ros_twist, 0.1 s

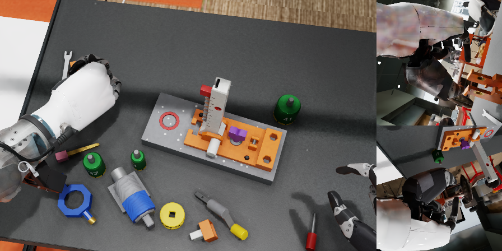R 283 -187 219, 56 71 -42, 64 -6 76, 28, tips 11 83 183, 0 126 183, -11 82 116, -28 85 117, -46 87 119. L 451 191 85, 75 34 -57, -41 91 1, 49, tips 6 -70 186, -4 -137 182, -16 -84 118, -33 -83 117, -51 -87 118. Camera 93 -33 765, 40 6 -91, 14 -99 0

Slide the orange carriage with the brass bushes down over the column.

right_twist: {linear: {x: 0.000, y: 0.000, z: 0.000}, angular: {x: 0.00, y: 0.00, z: 0.00}}
right_gripper: {position: 0.034}
right_thumb: {thumb_x: 0.000, thumb_y: 0.000, thumb_z: 0.000}
right_index: {index_x: 0.000, index_y: 0.000, index_z: 0.000}
right_middle: {middle_x: 0.000, middle_y: 0.000, middle_z: 0.000}
right_ring: {ring_x: 0.000, ring_y: 0.000, ring_z: 0.000}
right_little: {little_x: 0.000, little_y: 0.000, little_z: 0.000}
left_twist: {linear: {x: 0.040, y: 0.031, z: -0.054}, angular: {x: -0.01, y: 0.00, z: 0.07}}
left_gripper: {position: 0.055}
left_thumb: {thumb_x: 0.000, thumb_y: 0.000, thumb_z: 0.000}
left_index: {index_x: 0.000, index_y: 0.000, index_z: 0.000}
left_middle: {middle_x: 0.000, middle_y: 0.000, middle_z: 0.000}
left_ring: {ring_x: 0.000, ring_y: 0.000, ring_z: 0.000}
left_little: {little_x: 0.000, little_y: 0.000, little_z: 0.000}
